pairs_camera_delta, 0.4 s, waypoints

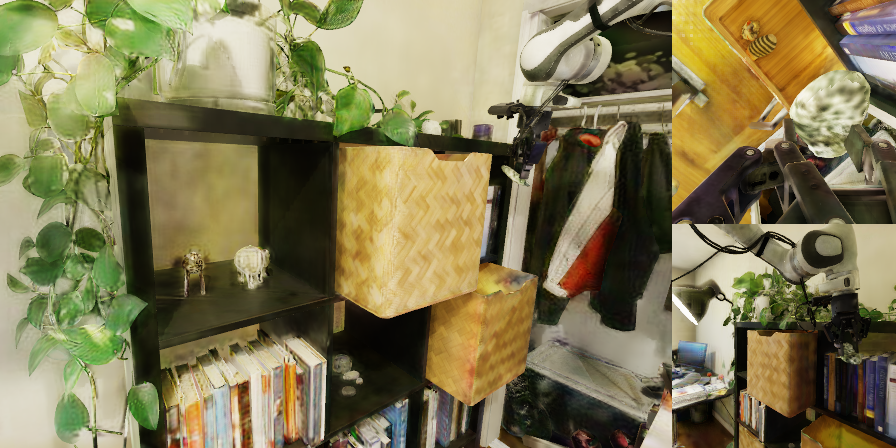R 500 -137 900, -6 94 33, 9 -32 94, 40. Camera 646, 3 -98 -18

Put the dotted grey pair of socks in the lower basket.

position x=+13 y=+166 z=+55 rotation rx=-3.4 ry=+27.6 rz=+10.4 grip=-40
